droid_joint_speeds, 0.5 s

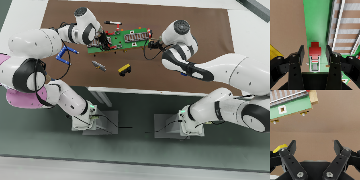R joints 36 -29 4 -148 -3 139 45, 355 -104 194, 29 18 -94, 0 -98 -18, 82. L joints -44 -20 21 -148 -7 140 -117, 420 233 103, 6 -25 -97, 98 21 1, 47. Camera -195 18 1042, 30 1 -95, 5 -100 1

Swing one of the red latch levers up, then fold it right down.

[0.00, -0.01, 0.00, 0.00, 0.00, -0.01, 0.00, 0.06, -0.01, 0.00, 0.01, 0.00, 0.00, 0.00, 0.00, 0.46]
